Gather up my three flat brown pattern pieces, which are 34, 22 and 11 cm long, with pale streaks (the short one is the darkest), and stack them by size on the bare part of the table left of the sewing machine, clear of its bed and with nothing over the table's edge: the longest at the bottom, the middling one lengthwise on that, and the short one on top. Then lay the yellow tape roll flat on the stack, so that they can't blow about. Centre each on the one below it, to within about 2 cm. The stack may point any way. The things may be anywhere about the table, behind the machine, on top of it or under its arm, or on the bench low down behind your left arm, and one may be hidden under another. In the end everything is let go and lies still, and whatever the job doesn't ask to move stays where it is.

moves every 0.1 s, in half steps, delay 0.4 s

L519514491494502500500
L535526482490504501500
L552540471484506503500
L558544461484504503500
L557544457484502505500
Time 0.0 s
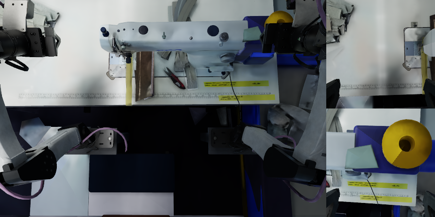C584 R576642314497590543600503502090 L415641313501589545600500498090

L553544455484502507500
L551546457486502507500
L549546457485504509500
L549546457487504509500
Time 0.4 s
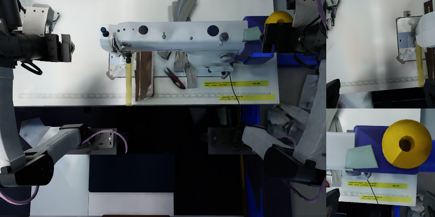C584 R576642314497590543600503502090 L426648309504593537600500490090

L548544459489506509500
L546544461491506510500
L546544463495506510500
L546542465497506510500
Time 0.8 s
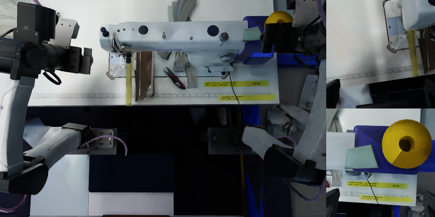C584 R576642314497590543600503502090 L436655303503596529598503482090

L546542465499506510500
L546542467502506508500
L546544467502506508500
L546546469502504506500
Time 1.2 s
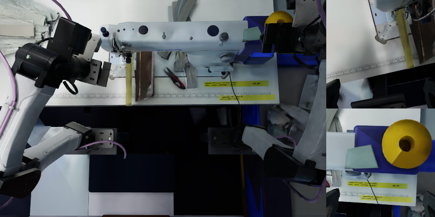C584 R576642314497590543600503502090 L446663296501597523596506473090

L546548471502502504500
L546552475500496504500
L546558475498492504500
L545560479494484502500
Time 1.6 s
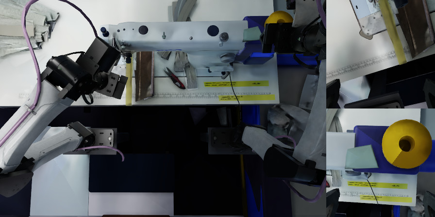C584 R576642314497590543600503502090 L455670290500597523593508464090

L543564480492478500500
L543566482488470497500
L541566480486466495500
L529548484488472495500
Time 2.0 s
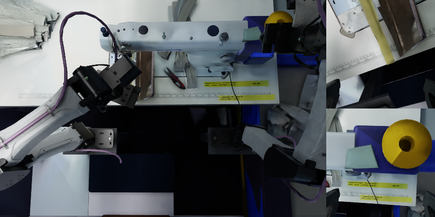C584 R576642314497590543600503502090 L464679285499598520592509462090

L525544483488470495500
L521540485486472495500
L517544483484472497500
L511538483486476499500
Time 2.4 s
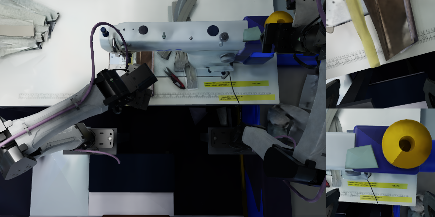C584 R576642314497590543600503502090 L471688283498599515596505474090

L507532484486478499500
L503526484486482499500
L501526484486482501500
L497526484488484501500
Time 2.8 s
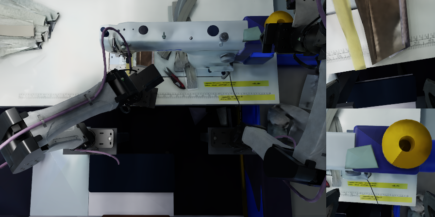C584 R576642314497590543600503502090 L475693283501599510599501485090

L497526486488484503500
L495526486488484503500
L495522488488486503500
L491516489490490503500
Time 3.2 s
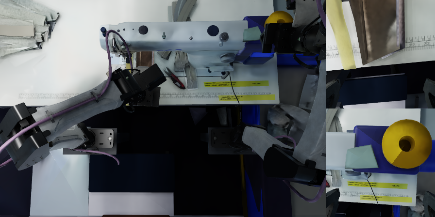C584 R576642314497590543600503502090 L478696282503600506600497493090

L487512489492492506500
L483510489494494508500
L483510489494494508500
L483512489494496508500
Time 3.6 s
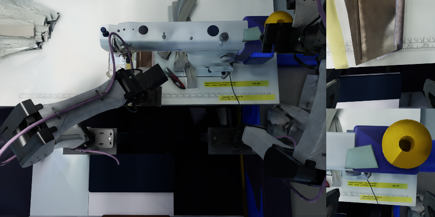C584 R576642314497590543600503502090 L479698281505600503600495498090

L482510491494496508500
L484506493496498506500
L490502495
L494500496
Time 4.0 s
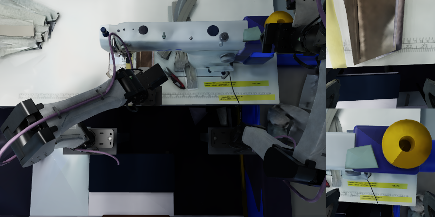C584 R576642314497590543600503502090 L479699281505600502600496500090

hold
hold
hold
hold
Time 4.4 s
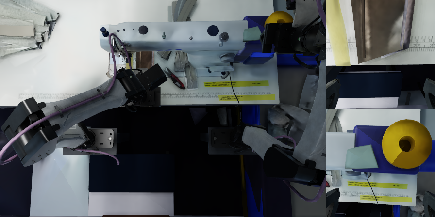C584 R576642314497590543600503502090 L478700280502600501600498501090

hold
L502516502
L502534504
L505546510
L511550521
L515534523
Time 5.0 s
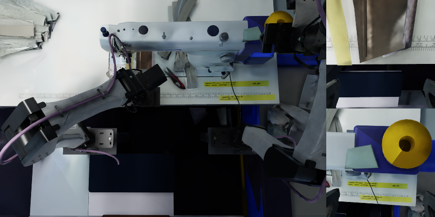C584 R576642314497590543600503502090 L477700280501600500600499501090

L514526529504502494500
L514520529504504494500
L512520531504506496500
L511514523502506496500
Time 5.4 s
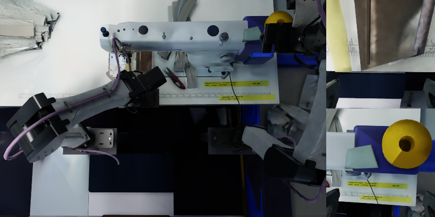C584 R576642314497590543600503502090 L476707280499600498600501503090

L511510523504506496500
L511506525504506496500
L510506527504504496500
L510506529502504496500
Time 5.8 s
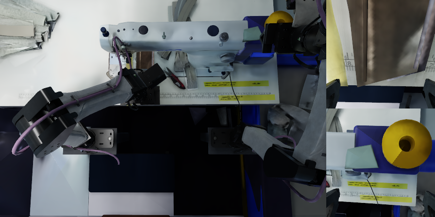C584 R576642314497590543600503502090 L476710283500600499600500503090

L514504531504504496500
L516500529504506496500
L519496525504506494500
L519494521504506494500
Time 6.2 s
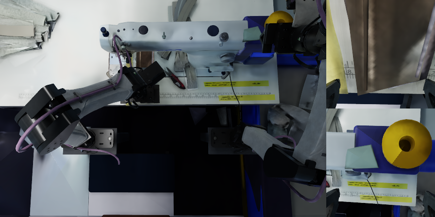C584 R576642314497590543600503502090 L476711285500600499600500503090

L517496519504504494500
L517496517504504494500
L517496517504504494500
L515496515504504496500
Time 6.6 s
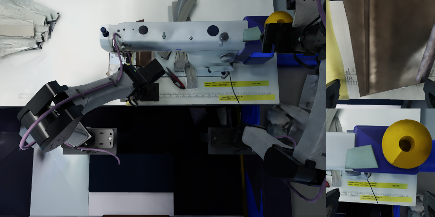C584 R576642314497590543600503502090 L476712286499600498600501502090

L509498511
L504500504
hold
hold
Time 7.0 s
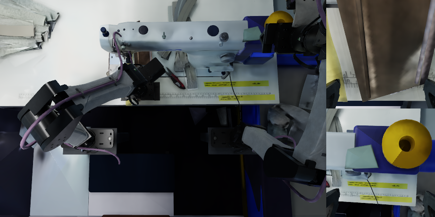C584 R576642314497590543600503502090 L477711288501600500600499501090

hold
L502496500500496500500
L506490500500492500500
L512492503500480500500
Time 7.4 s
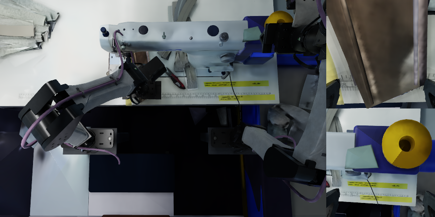C584 R576642314497590543600503502090 L478711288502600500600498500090

L514496503500468502500
L510500501498466502500
L502504498498470502500
L498506496498476502500
L498506496498482502500
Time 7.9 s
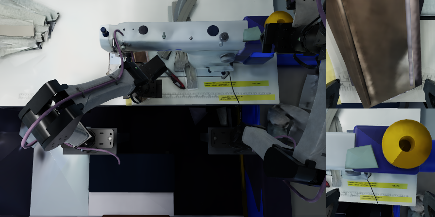C584 R576642314497590543600503502090 L480710290503600501600497506090

L498508494498488502500
L500504494500492502500
L500502496
L500502496
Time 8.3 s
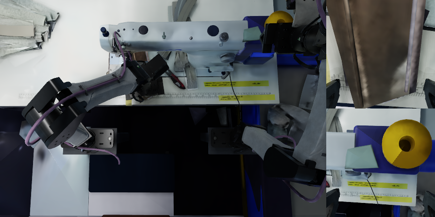C584 R576642314497590543600503502090 L480711290502600501599498517090

L498502496
L498502496
L498502496
L498502496
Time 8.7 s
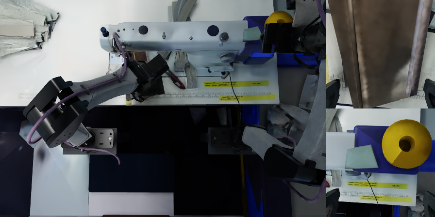C584 R576642314497590543600503502090 L480712290502600500598498519090

L498502496
L496502498
L496502498
hold
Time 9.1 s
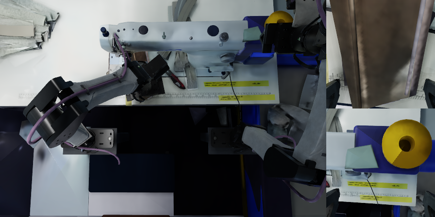C584 R576642314497590543600503502090 L480712290502600501598498521090

L496502498
hold
hold
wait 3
L500498500500502500495
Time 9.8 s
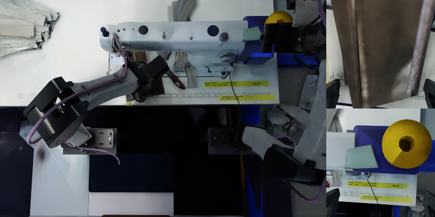C584 R576642314497590543600503502090 L480712290501600501598499521090

L498500500500502500495
L498500500500500500492
L498498500500500500492
L500498502500500498492
L500498502500500498492
L500498500500502498492
L502498500500502498492
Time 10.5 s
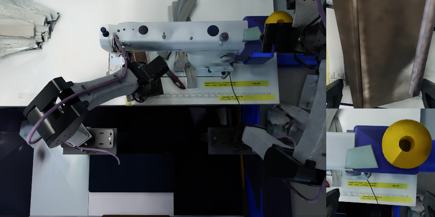C584 R576642314497590543600503502090 L480712289501600500598499521080

L502498500500502498492
L502496500500500498492
L502496500500500498492
L502496500500500498492
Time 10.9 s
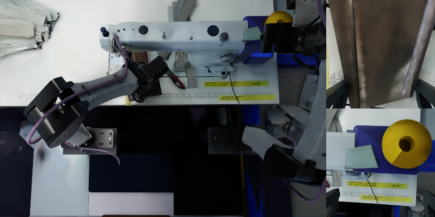C584 R576642314497590543600503502090 L480712289501600500598499520068

L502496500500500498495
L502496500500500498506
hold
hold
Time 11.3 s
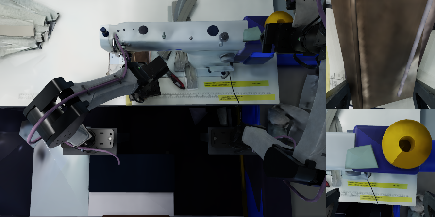C584 R576642314497590543600503502090 L480712289501600500598499520064

hold
hold
hold
L500488494502500500500
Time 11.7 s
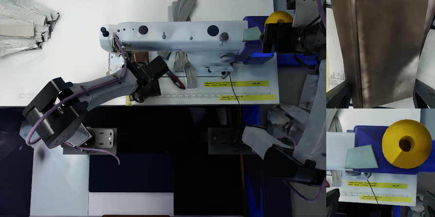C584 R576642314497590543600503502090 L480712289502600501598498520064

L501476488506502498500
L499476480506506500500
L495484476504508502500
L491496475500508506500
L485502477500506508500
L487500479502506508500
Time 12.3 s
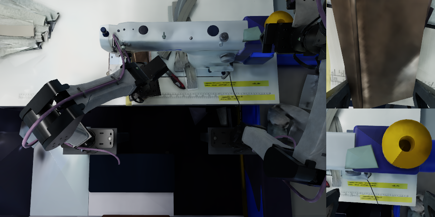C584 R576642314497590543600503502090 L480709289505600503598495519064

L489496479502508506500
L491496481502508506500
L491498487502504506500
L492500492502504506500
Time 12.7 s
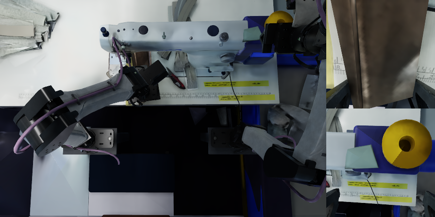C584 R576642314497590543600503502090 L480708285504600502599496515064

L492502496502502506500
L494502498502502506500
L494502498
L494502498
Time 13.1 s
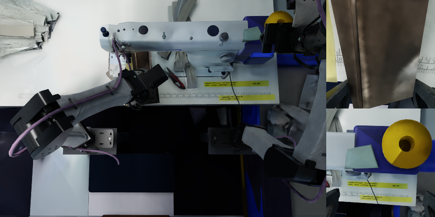C584 R576642314497590543600503502090 L479708283504600502599496513064

L496502498
hold
hold
hold
hold
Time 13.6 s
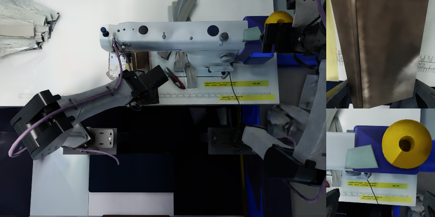C584 R576642314497590543600503502090 L479708283502600503599497512064

hold
hold
L491500483500514500500
L480498467500530500500
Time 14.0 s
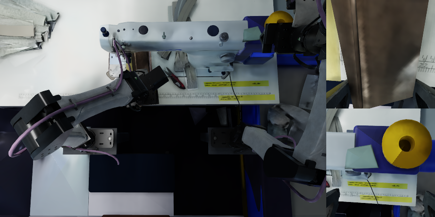C584 R576642314497590543600503502090 L478708283501600503599498512064

L467498456500544500500
L462492458502552498500
L460490470502554496500
L453492477502556498500
L447494487502558498500
L442496495502558498500
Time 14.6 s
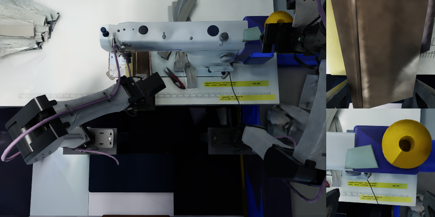C584 R576642314497590543600503502090 L474708277501600503600500496064

L442496507500554500500
L443496511500552500500
L449496515500552498500
L449498515500550498500
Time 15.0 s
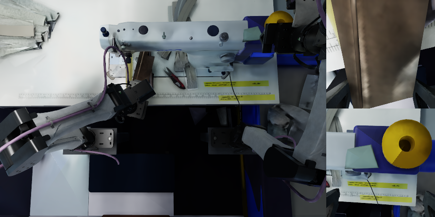C584 R576642314497590543600503502090 L466707273502600504595499470064

L453498517500548498500
L457498518500548498500
L457498518498548496500
L457498520500546496500
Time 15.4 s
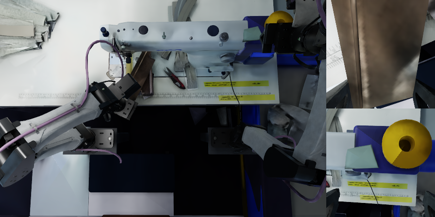C584 R576642314497590543600503502090 L456706276502600504587501451064

L457498520500546496500
L459498516500546496500
L459498516498546496500
L457500514498544494500
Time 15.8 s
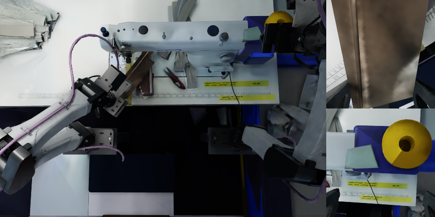C584 R576642314497590543600503502090 L448706280501600504577502436064

L457500512500544494500
L457500512500544494500
L455498509500542492500
L453498509500540492500
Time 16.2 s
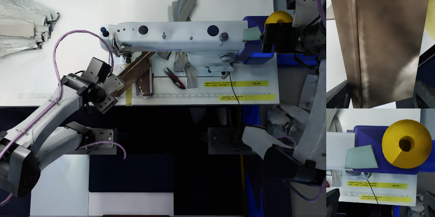C584 R576642314497590543600503502090 L439706284500600503566503425064

L450498507500540492500
L450498507500540492500
L446498507502536492500
L444498507502536492500
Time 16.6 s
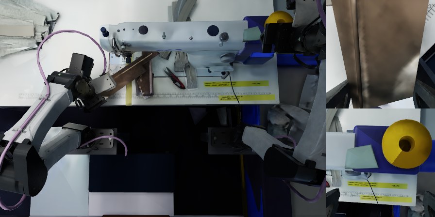C584 R576642314497590543600503502090 L429706285499600502554502416064

L437494508504534492500
L433494510506532492500
L429492512508528492500
L427492510508526494500
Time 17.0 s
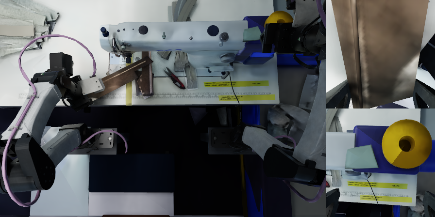C584 R576642314497590543600503502090 L418707284499600500544501410064

L425492512508522494500
L423492514510518495500
L419494519510512497500
L417494523512508497500
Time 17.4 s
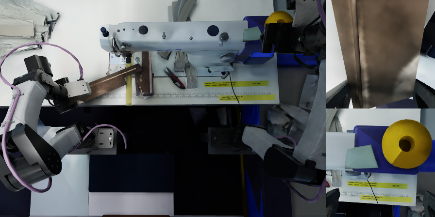C584 R576642314497590543600503502090 L405707282500600498537498407064

L418496531512500499500
L416498535512494501500
L419502543510488501500
L425506546510486501500
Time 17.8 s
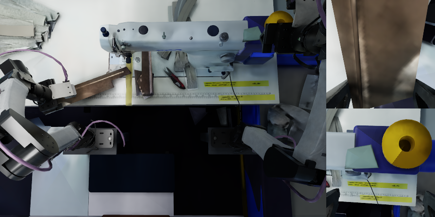C584 R576642314497590543600503502090 L392707282501600497536497407064

L444504539510488501500
L454504535508488500500
L460504532508486500500
L462506532508486500500
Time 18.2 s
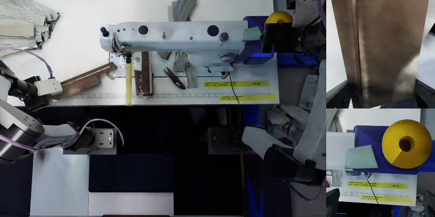C584 R576642314497590543600503502090 L379708286501600498540498409064

L464506528508486500500
L469504524506486500500
L475500521506488500500
L481504517506490500500
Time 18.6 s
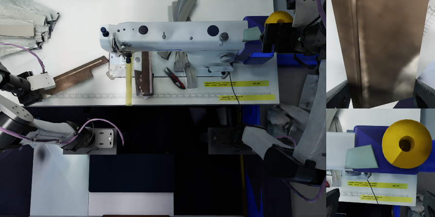C584 R576642314497590543600503502090 L373709290500600498544499410064

L485508513506490500500
L483512515506490500500
L485510515506492500500
L485508513508492500500
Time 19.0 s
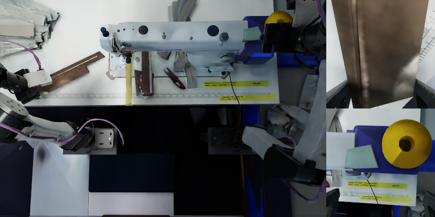C584 R576642314497590543600503502090 L371710292500600498547499412064

L485506513508492502500
L487504513508494502500
L489504511506494500500
L491504510506494500500
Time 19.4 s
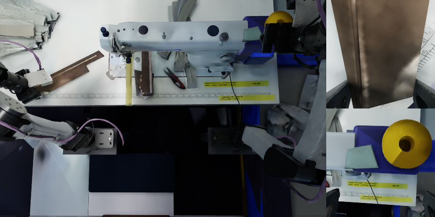C584 R576642314497590543600503502090 L370712292500600497548498412064

L492504508506494500500
L491502510506494500500
L494502508506494500500
L496502508506496498500
